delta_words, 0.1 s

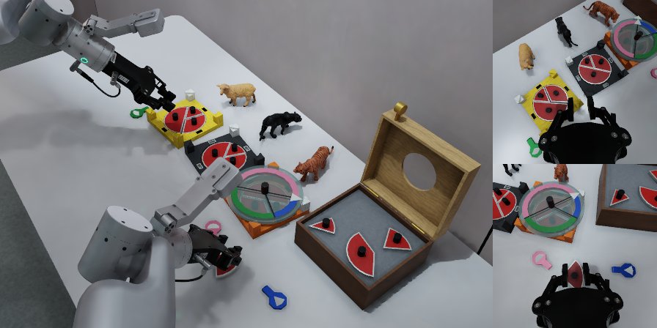R -33 664 484, 48 70 53, 74 0 -68, 24. L -154 596 780, 72 69 3, 5 0 -100, 22. Camera 717, 0 70 71, 100 0 0

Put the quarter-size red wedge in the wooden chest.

R left 3 down 14 tipnear 1 ccw 2 open 1 L tipaway 0 open 1
